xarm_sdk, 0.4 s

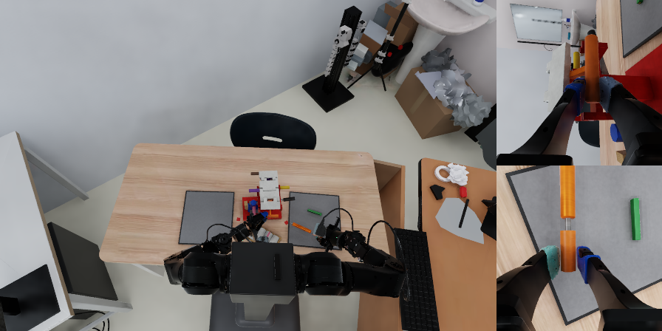R 204 -242 71, 35 43 -83, 90 -41 17, 14. L 263 -23 131, 62 -78 -13, -19 1 -98, 13. Camera -111 17 1246, 47 2 -88, 2 -100 -2
right.set_servo_cartesian([204.0, -241.6, 70.9, 168.7, -32.0, 71.8])
right.set_gripper_position(123)
left.set_servo_cartesian([263.0, -23.3, 131.2, -97.3, -8.1, -140.4])
left.set_gripper_position(112)

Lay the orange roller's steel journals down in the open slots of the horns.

right.set_servo_cartesian([219.5, -236.9, 91.0, 150.5, -31.9, 87.3])
right.set_gripper_position(0)
left.set_servo_cartesian([263.0, -23.4, 131.2, -97.3, -8.1, -140.5])
left.set_gripper_position(0)
